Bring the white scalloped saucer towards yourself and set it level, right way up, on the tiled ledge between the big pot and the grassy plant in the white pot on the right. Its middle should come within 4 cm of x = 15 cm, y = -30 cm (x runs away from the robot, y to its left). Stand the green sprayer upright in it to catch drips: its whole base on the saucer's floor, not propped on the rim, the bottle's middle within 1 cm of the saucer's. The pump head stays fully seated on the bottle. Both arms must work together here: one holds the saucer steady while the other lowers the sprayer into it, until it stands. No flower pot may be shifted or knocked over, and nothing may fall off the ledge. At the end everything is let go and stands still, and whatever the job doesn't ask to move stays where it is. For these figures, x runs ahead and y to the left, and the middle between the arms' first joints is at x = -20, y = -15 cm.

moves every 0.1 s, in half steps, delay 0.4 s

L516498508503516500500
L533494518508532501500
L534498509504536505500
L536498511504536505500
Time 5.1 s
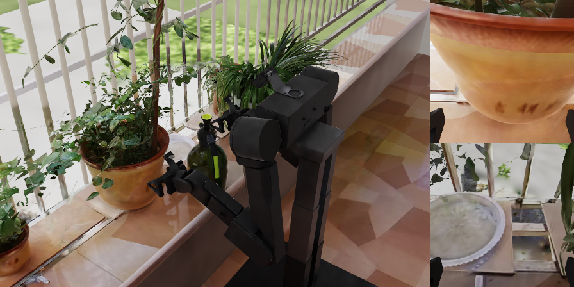C535 R499778693425537554558499581099e600789634 L444775593425533558561498579099e530786511

L534496512505536504500
L535500514504536502500
L534508512503536500500
L534508515504538499500
L532508519504538502500
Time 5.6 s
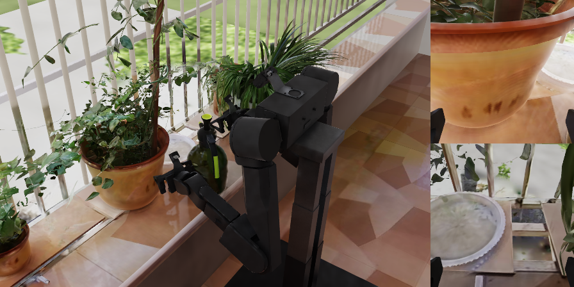C535 R499778693425537554558499581099e600789634 L453772598445526579581494558099e525782501

L527508520504536502500
L525502524506536501500
L524502522504536502500
L522504523504536502492
L522502526507536502492
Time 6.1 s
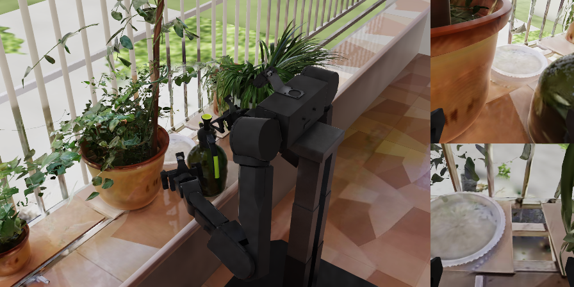C535 R499778693425537554558499581099e600789634 L463771601475520595596493527099e514776491

L519502528506536501491
L518504527506536501500
L505506516503522500500
L502506516502518499495
L512502516503522500495
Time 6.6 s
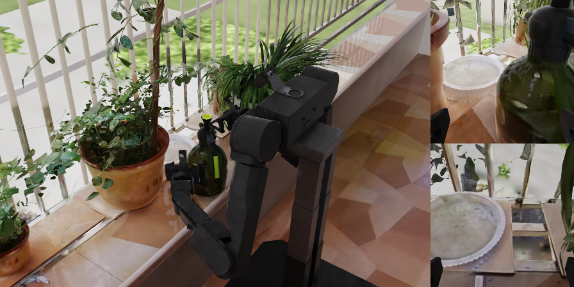C535 R499778693425537554558499581099e600789634 L471769607508513599600495492090e499772491

L510500520503522500500
L501498512503512500500
L502504509502510499496
L507504510502514499495
L506500515503516500500
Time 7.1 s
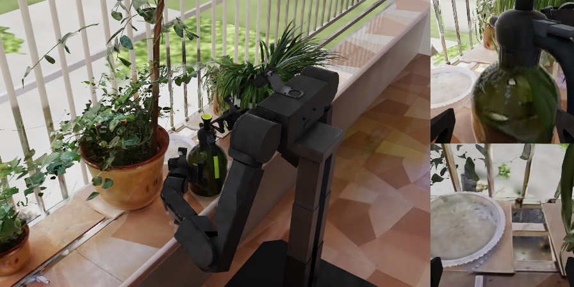C535 R499778693425537554558499581099e600789634 L476769611531509595595498469082e488771496

L505496514503516500500
L505500514503514500500
L503502510502508499500
L499504508
L501502504
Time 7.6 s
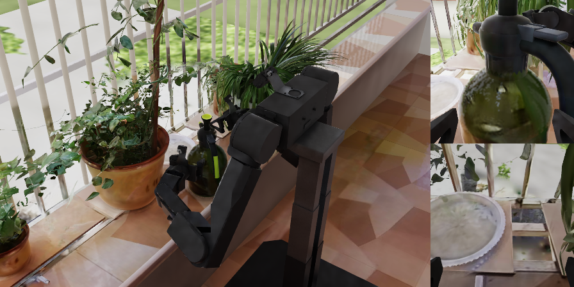C535 R499778693425537554558499581099e600789634 L478768613542507590591499458077e482770500

L501500504
L501500504
hold
hold
hold
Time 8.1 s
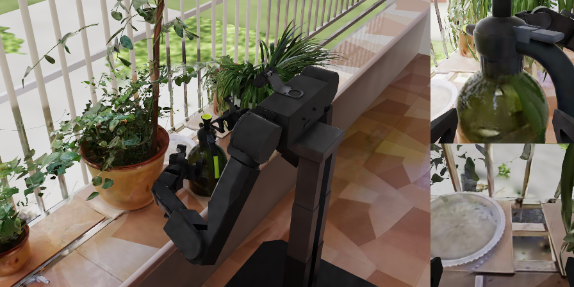C535 R499778693425537554558499581099e600789634 L478768614546507588588500453077e479769503

hold
L510500530502508499500
L520500557502514499500
L515494554503512498500
L518498547503512498500
L522504553502514499500
L528504561502514499500
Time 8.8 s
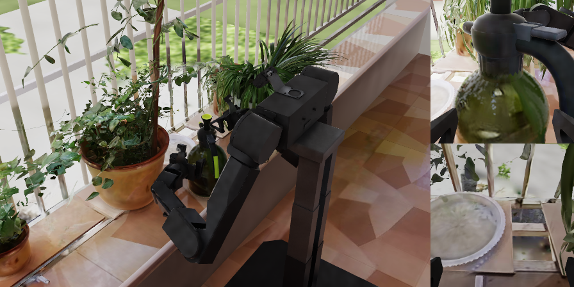C535 R499778693425537554558499581099e600789634 L479769617550507587587499450077e478770506

L531500554503512498500
L520506530499506498500
L515508524499504498500
L517502522
L516500525500504500500
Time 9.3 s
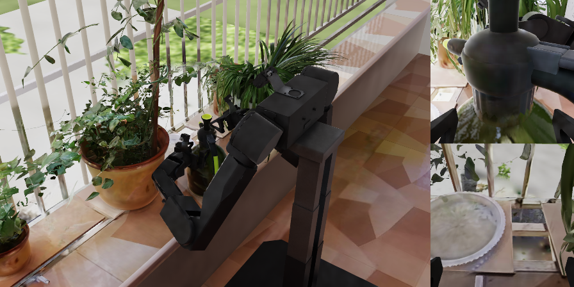C535 R499778693425537554558499581099e600789634 L485768631560504580580500440077e473772521

L517500520
L513500518501504502500
L515498516
L515496516
L518498514
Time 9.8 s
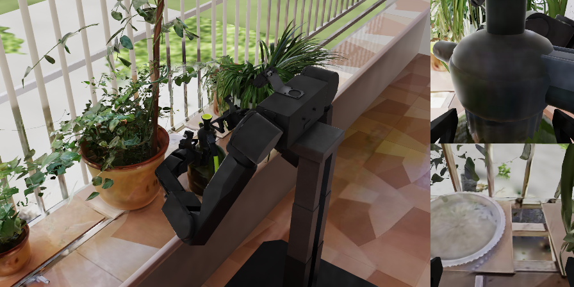C535 R499778693425537554558499581099e600789634 L488769636563504578578499437077e473774528

L520496517
L517496512
L513496508502504499460
L509496506502502499460
L507496502500502500460
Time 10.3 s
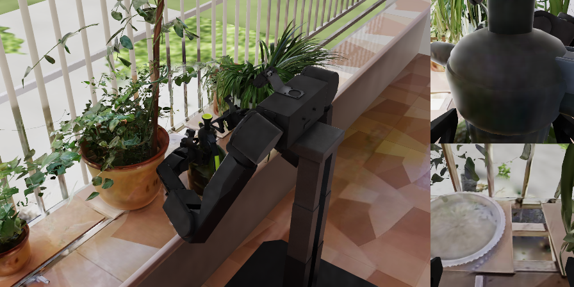C535 R499778693425537554558499581099e600789634 L490770639563505577578499437077e473774530

L507496502500502500460
L507496502500502500460
L507496502
L507496502
L507496502
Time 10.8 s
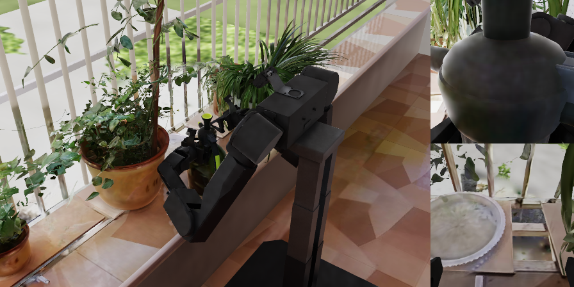C535 R499778693425537554558499581099e600789634 L491769639564504577577499436064e473774531

L506496501
L506498501
L506498501
L506498501
L506498501
L504500502
L504500502
L504500502
L504500502
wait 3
R492510496510490490481 L500474500502492499490
R485520494520480483481 L500448500503482498490
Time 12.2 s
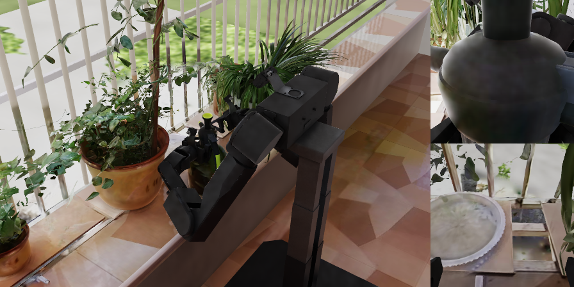C535 R499778693425537554558499581099e600789634 L491769640564505577577499436064e473774532

R485528496525476476471 L498428487508482501490
R486534501524478475482 L494410472514486502490
R482528499523476478471 L478402451515488504490
R482526499526476478481 L465390436519490506490
R489518506516486485490 L472400453522494509490
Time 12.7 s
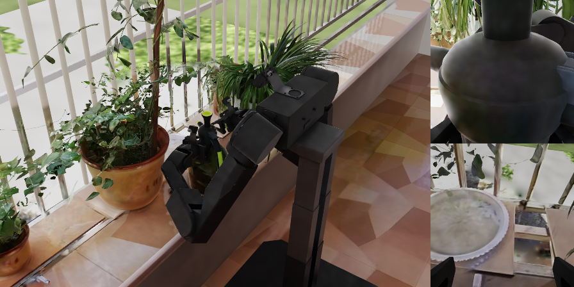C535 R497779692423538551551488585074e601788638 L492769642558508581581495442064e475775530

R490520503512486486487 L475408454520496510490
R484522499518482484487 L475410444516498505490
R489518506516486485493 L478412444518498507490
R491520504515486484500 L472418443516496511490
R487522500521482482500 L467416440515494506490
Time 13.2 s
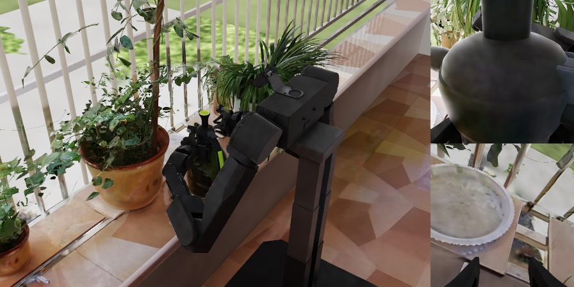C535 R494784690421542544531466589036e605784649 L489763632552510585585493449064e475773518

R491518504516486485500 L480416447516498508490
R489520506516484485500 L488428471516498511490
R485524504523480480500 L493436490518500507490
R484530502525478476500 L497436492519500506490
R484528502523476478500 L495436494519500506490
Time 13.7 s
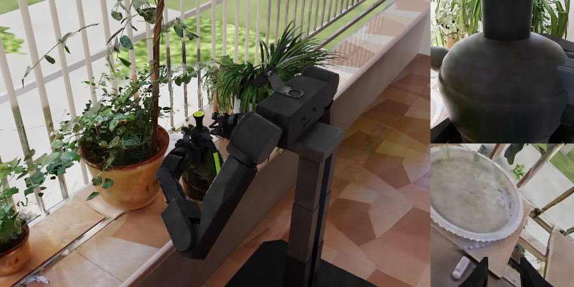C535 R491788688420546539513450586025e604781657 L484757620551511586586492450064e473767508

R484528502525476476500 L495438494516500505490
R485528506526478475500 L495438494516498505490
R484526502526478478500 L496448495515500506490
R485528504524478479500 L495470496508500504490
R487530502523476478500 L493488500
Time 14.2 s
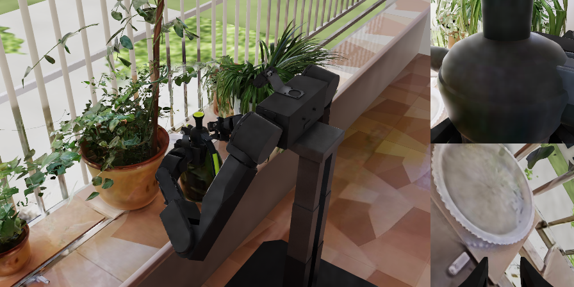C535 R487794686421553532487435575025e602777666 L484756618550511586586493450064e473766505

R488528507525478476500 L496498498
R493516510516488485500
R492516509513490488500
R495522506516486485500
R492518509516486485500
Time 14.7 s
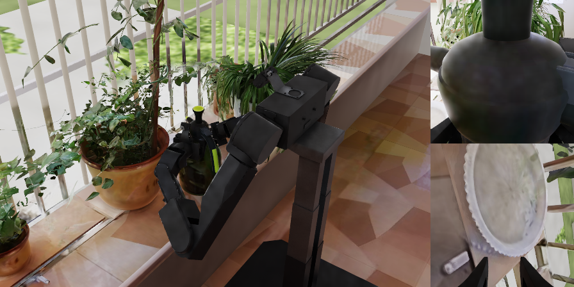C535 R482800684426561528460426554025e595772675 L483749618550506586587498450064e472765505

R498510514511494492500
R498510514511494492500
R500516510513490488500
R496514511513490488500
R492512513514490489500
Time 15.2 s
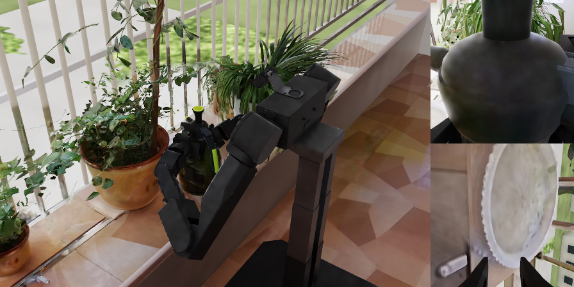C535 R479803682429565527447425539025e590768680 L483749618550506586587498450064e472765505

R497510512508494491500
R502506513504500495500
R504502512
R503504510
R503504510
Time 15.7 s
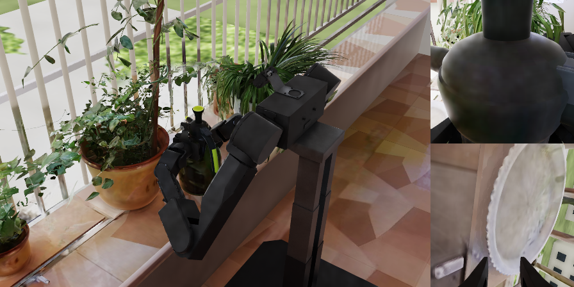C535 R478806682431567527438426527025e586766682 L483749618550506586587499450064e472765505

R503504510
R502502509
R500500507
R501498504
hold
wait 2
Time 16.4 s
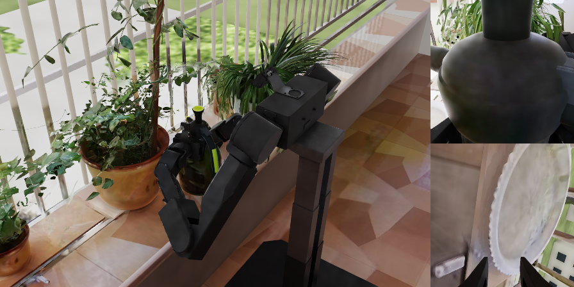C535 R478806683432568527437427526025e585766683 L483748618550506586587499450064e472765505

hold
R491520504
R484540509
R489536508
R484532499
R472524493
R474524492
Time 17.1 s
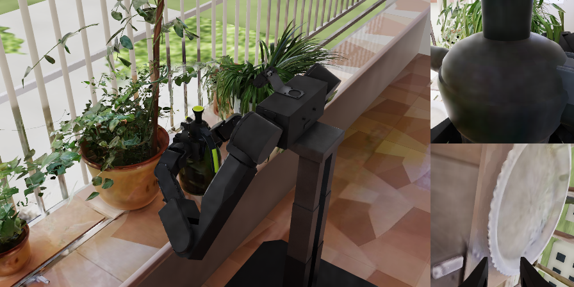C535 R477808684432568528437427526025e585765683 L483748618550506586587499450064e472765505

R479520496500500500496
R478516494
R477512492
R478510491
R481510492498498501495
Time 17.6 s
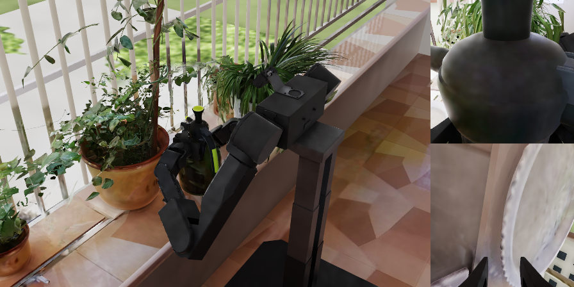C535 R475815687433569529436427526025e582766683 L483748618550506586587499450064e472765505

R480512490498498501495
R482512489
R488510487500498500484
R491506484500498500484
R495510484499498498490
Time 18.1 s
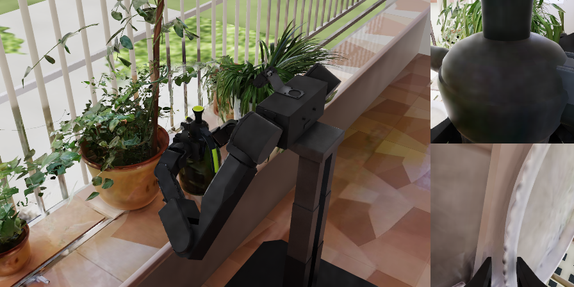C535 R473818689433569528436427526018e579766682 L483748618550506586587499450064e472765505

R497510482497498500490
R497510482497498500490
R495510484
R496508485
R498508487
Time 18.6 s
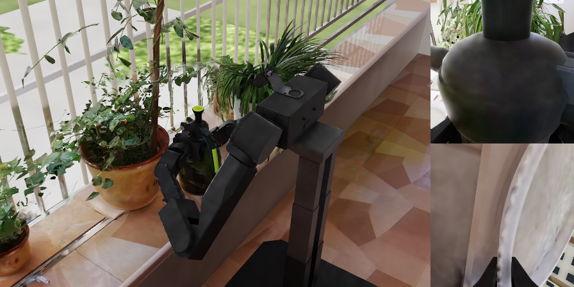C535 R471818689432568529437426526011e577766682 L483748618550506586587499450064e472765505

R501506492
R502506493
R504506495
R502506496
R502506496
R503506498
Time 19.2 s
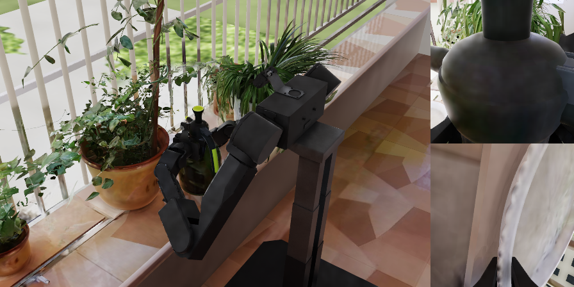C535 R470818688432568528438426526011e577766682 L483748618550506586587499450064e472765505

R503506498
R503504498
R503504498
R503504498
R504504499
R503504498
R503504498
R514484492
R524464485
R546462471
R558460477504500505490
R550460487505500506490
R546462488503500508490
R550462487503502508490
R557464482504500509490
R534464492504500509490
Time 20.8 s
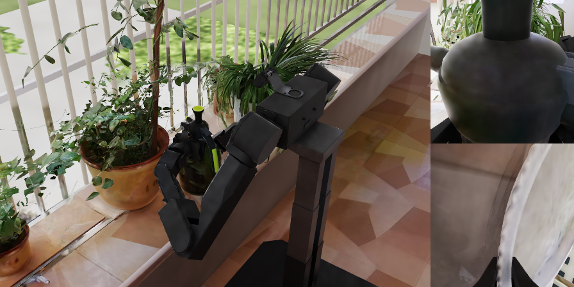C535 R480818679434571526434429526011e585768680 L483748618550506586587499450064e472765505

R535462494503500508490
R543462490504500509490
R560466483506500508490
R538466494505500506490
R532464493505500506490 L511502522
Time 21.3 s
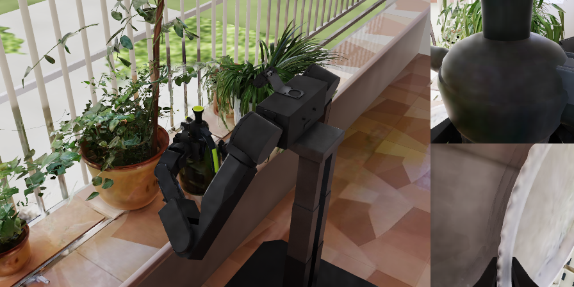C535 R493818672434571526435429527011e598769678 L483748618550506586587499450064e472765505

R541464492506500508490 L522502543
R558466481506500508490 L536502561503500500490
R537466492506500508490 L534494545504504499490
R531464492504498509490 L530496543
R540464490506500508490 L527500550501500502490
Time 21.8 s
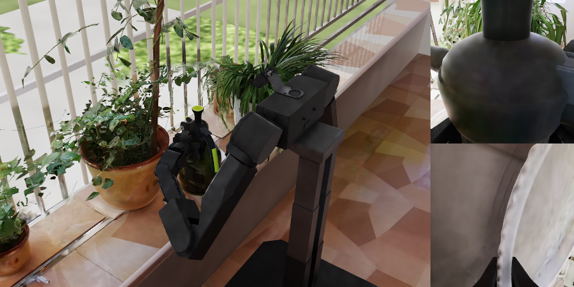C535 R506818665434571526435429527011e609767676 L483749619548507587588498452064e472766506

R558468481505500506490 L534500565
R530466490503498508490 L532494546
R519474496505498506490 L531500552
R519480498507500510490 L528508564498498501490
R525486496505500506490 L531506567
